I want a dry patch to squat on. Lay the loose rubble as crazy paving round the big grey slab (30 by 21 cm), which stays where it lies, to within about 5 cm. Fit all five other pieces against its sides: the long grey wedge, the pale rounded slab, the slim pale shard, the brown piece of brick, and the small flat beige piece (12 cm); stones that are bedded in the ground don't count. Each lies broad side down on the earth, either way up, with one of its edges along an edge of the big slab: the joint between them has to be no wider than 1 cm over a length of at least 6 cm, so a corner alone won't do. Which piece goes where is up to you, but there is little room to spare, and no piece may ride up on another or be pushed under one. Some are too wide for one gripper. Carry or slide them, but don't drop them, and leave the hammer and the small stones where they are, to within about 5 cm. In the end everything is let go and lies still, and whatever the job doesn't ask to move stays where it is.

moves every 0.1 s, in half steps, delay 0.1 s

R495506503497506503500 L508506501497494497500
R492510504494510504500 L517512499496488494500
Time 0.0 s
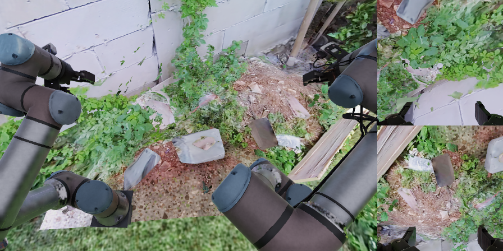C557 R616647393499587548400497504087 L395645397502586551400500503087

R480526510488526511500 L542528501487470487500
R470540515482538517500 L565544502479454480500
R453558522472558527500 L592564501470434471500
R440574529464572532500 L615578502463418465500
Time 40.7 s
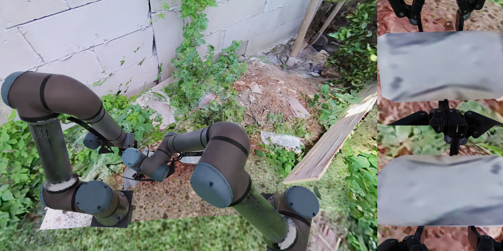C557 R440773354504599516566485574064 L419778379544585471424517437000

R479424512 L496434494
R482442511 L497452495
R484460511 L502470494
R485472512 L502482494
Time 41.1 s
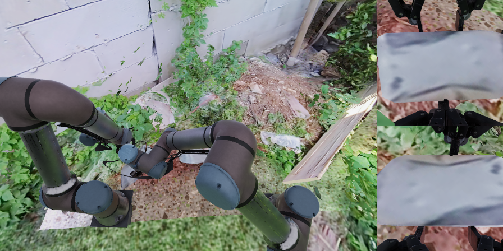C557 R439765354504599516566485574064 L418770379544585471424517437000

R488480511 L504490495
R488484511 L504494495
R488488511 L504496495
R488488511 L504498495
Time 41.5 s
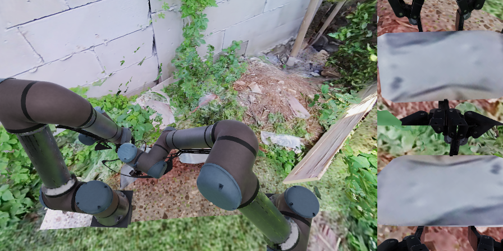C557 R438764354504599516566485574064 L418769379544585471424517437000

R488490511 L504498495
R490490511 L506498496
R490490511 L506498496
R490490511 L506498496
R490490511 L506498496
R490490511 L506498496
R490490511 L506498496
R490490511 L506498496
R490490511 L506498496
R490490511 L506498496
R496490513501496504500 L508498494496496499500
R501488515500492506500 L510496495496492501500
R517486525497480508500 L516494495493480502500
R532484532495470509500 L523492493491470503500
R551480542490456511500 L534488492487456506500
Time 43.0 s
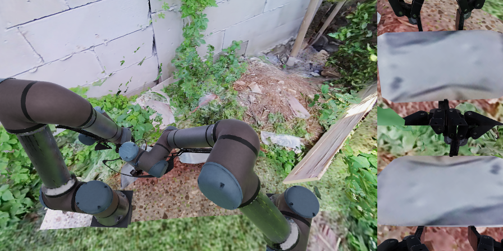C557 R440763355503599515563486576064 L418769379544585471427516434000

R568478550485444512500 L545486492483444507500
R580478558483434513500 L554484488481434506500
R584478564480428515500 L561484487479428506500
R586480566479424514500 L568482485477424505500
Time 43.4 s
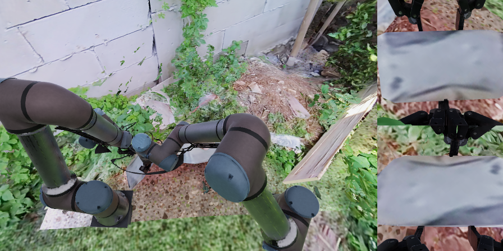C557 R448762360497600509546494589064 L422768378546585476442509419000

R585482568479424512500 L571482483475422504500
R582482569477422511500 L577482483476422503500
R580484569476422509500 L582484483475422500500
R577488568475422506500 L587486480475424498500
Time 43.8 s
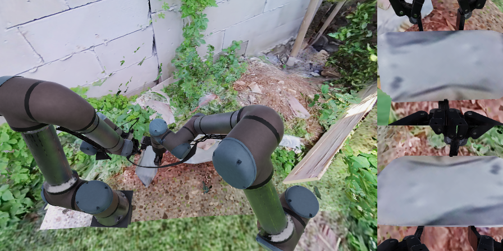C557 R459761368492600498516504599064 L429766377550585484471499404000

R574490564475422504500 L590488481476424496500
R563492559478430503500 L585490484479430493500
R552494553480436502500 L578490486482438492500
R536498539485450501500 L564492490487452494500
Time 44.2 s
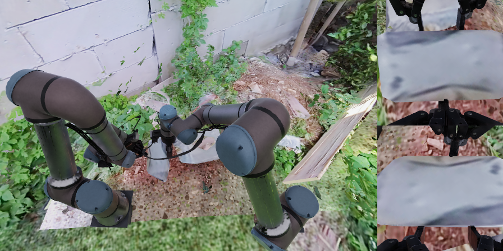C557 R469760377494599485484514598064 L438766374553584492502489401000

R525502527487462500500 L552492494491464495500
R511502516491476501500 L538492500495478496500
R504500508495486503500 L527492502497486495500
R497500503497494503500 L520492504499494496500
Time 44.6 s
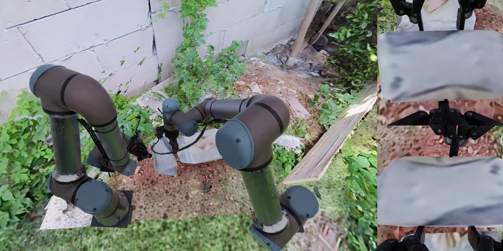C557 R474760381498598479468519593064 L443766373555583497519484403000

R494500500 L515492505
R492500497 L511492506
R491500497 L511492506
R491500497 L511494506
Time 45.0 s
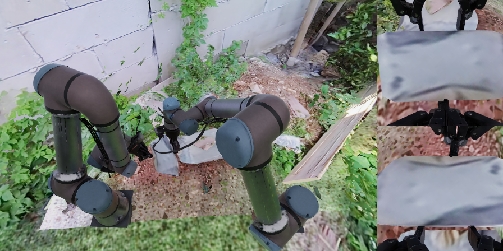C557 R474760381498598479466520592064 L444766373556583498521483404000

R491500497 L511494506
R491500497 L511494504
R491498497 L511494504
R491498497 L511492506
R491498497 L509492505
R489498496 L509492505
R489498496 L509492505
R496502499 L515496507
R502506501 L522498509
R506516502 L524508510503500499500
R508526503499498504500 L526518511
R503528503 L522522509
R499530502 L518522508
R496524499 L515518507
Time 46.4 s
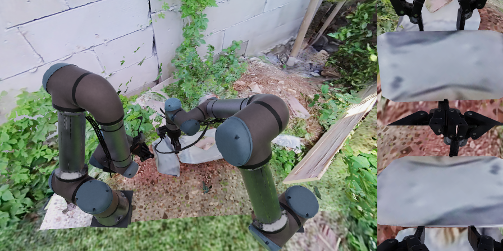C557 R476762382498598478466520592064 L446768373555583498522483404000

R492520497 L513514506
R491516497 L511510506
R491514497 L511508506
R491512497 L511506506
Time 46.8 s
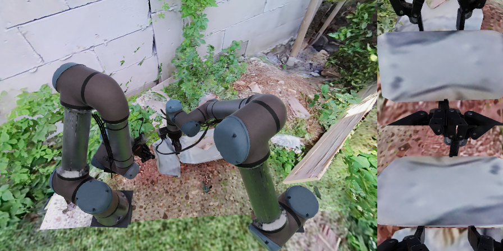C557 R477765382498598478466520592064 L446771373555584498522483404000

R491512497 L511506506
R490512499 L511504506
R490512499 L510504508
R490512499 L510504508
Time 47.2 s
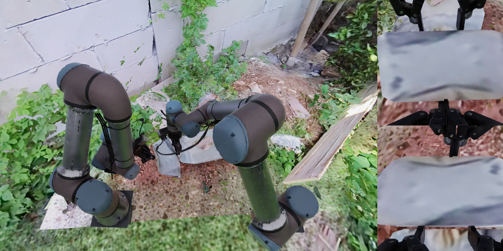C557 R477766382498598478466520592064 L447772373555584498522483404000

R490512499 L510504508
R491512497 L511506506
R489512496 L509506505
R489512496 L509506505
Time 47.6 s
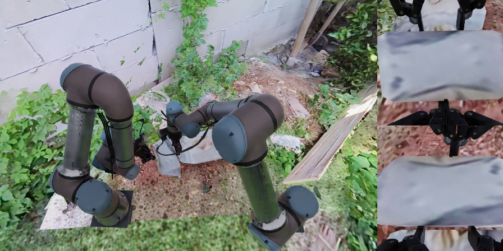C557 R477768382498598478465520592065 L447774373555584498522483404000

R489510496 L509506505
R489510496 L509504505
R500500500500500500500 L500500500500500500500
hold
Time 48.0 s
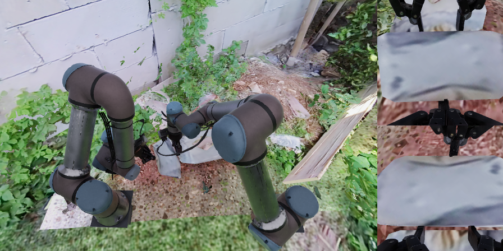C557 R477769382498598478466520592065 L447774373555583498522483404000

hold
L500488500
L500488500
L500490500
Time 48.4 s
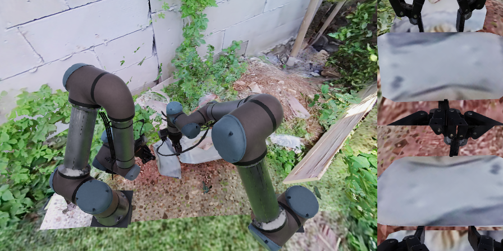C557 R477769382498597478466520592065 L447774373555583498522483404000

L500492500
L500496500
hold
hold
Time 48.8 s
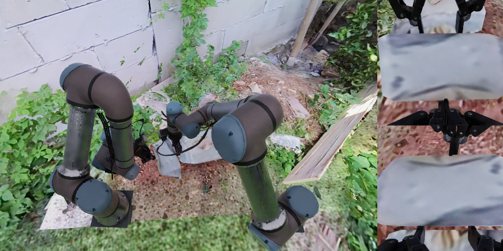C557 R477769382498598478466520592065 L447773373555584498522483404000

hold
R504500501 L496500499
R508498503 L492500499
R513496504 L484500497
R519494506 L478502495
R515484507 L478488495
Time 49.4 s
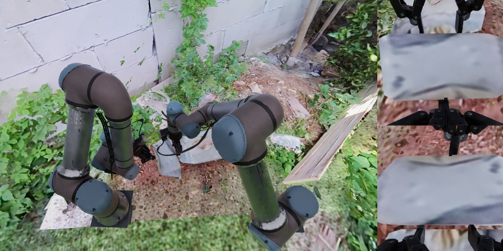C557 R477769382498597478466520592065 L446773373555583498522484404000

R511478506 L480476498
R504456508 L475442504
R499436508 L471414511
R496418520 L454394544498500506514
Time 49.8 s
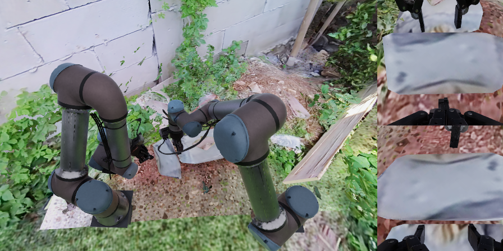C557 R479766383498597478466520592065 L443770373555583498522483404000

R494406530501500503500 L438384572499500510500
R494416563501500509488 L418386608499500515509
R495426593502500513488 L403390634498500518509
R492450626501500517478 L393398652498500520506
